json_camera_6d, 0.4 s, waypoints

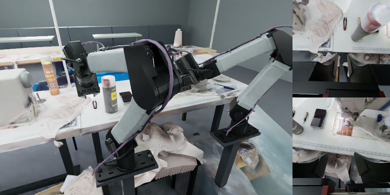R 132 -34 842, -42 8 91, 87 -24 42, 86. L -244 -13 696, -28 19 94, 93 -20 32, 30. Camera 480, 0 -89 -46
{"right": {"position": [0.132, -0.034, 0.842], "rotation": [-0.250, -0.968, -0.027, 0.874, -0.238, 0.423], "gripper": 0.086}, "left": {"position": [-0.244, -0.013, 0.696], "rotation": [-0.245, -0.961, 0.124, 0.928, -0.196, 0.316], "gripper": 0.030}}

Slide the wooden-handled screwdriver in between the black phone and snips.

{"right": {"position": [0.132, -0.034, 0.842], "rotation": [-0.251, -0.968, -0.027, 0.874, -0.238, 0.424], "gripper": 0.087}, "left": {"position": [-0.248, -0.013, 0.690], "rotation": [-0.261, -0.953, 0.153, 0.917, -0.195, 0.347], "gripper": 0.030}}
